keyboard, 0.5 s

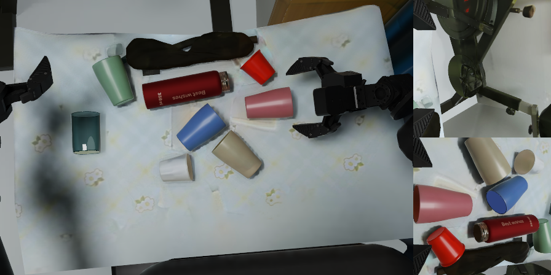R 178 930 227, -57 82 9, -14 -21 97, 108. L -349 786 287, 16 59 79, 98 0 -19, 108. Camera 1009, 0 99 15, 100 0 0

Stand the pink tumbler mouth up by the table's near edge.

R> a13 f46 w6 x4
